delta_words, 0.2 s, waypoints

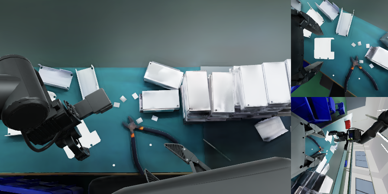R 29 719 22, -76 26 60, 62 0 78, 69. L -188 823 85, 1 100 0, 52 -1 -86, 107. Camera 836, 0 97 22, 100 0 0

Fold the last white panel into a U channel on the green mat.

R right 1 tipaway 0 open 1 L down 10 away 1 tipaway 0 open 1
